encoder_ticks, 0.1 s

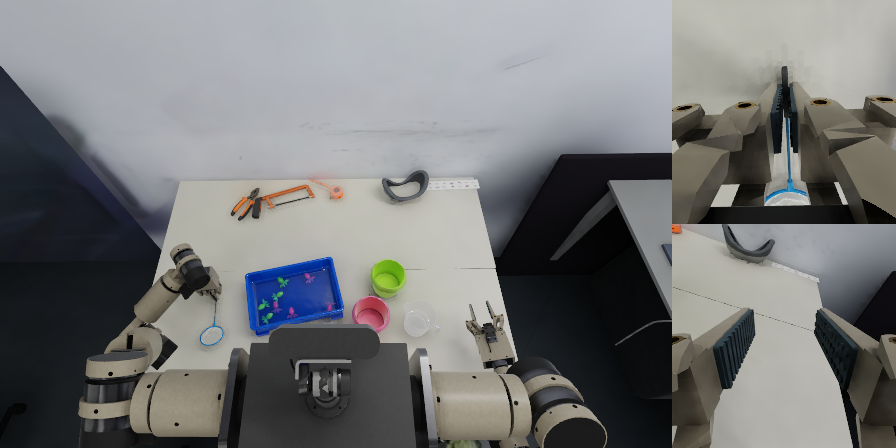R joints 48 -94 80 116 -70 -7 -136, 301 -437 127, 95 1 -30, 11 -95 29, 43. L joints -113 -73 130 -116 -32 120 -58, 370 403 33, 0 0 -100, 10 -100 0, 4. Camera -91 -26 1241, 52 2 -85, 1 -100 -2
2599,975,2961,3370,1251,1968,502,43,764,1218,3532,724,1688,3412,1392,4

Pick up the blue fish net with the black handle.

2602,986,2953,3374,1255,1955,504,42,756,1225,3542,725,1676,3406,1381,1
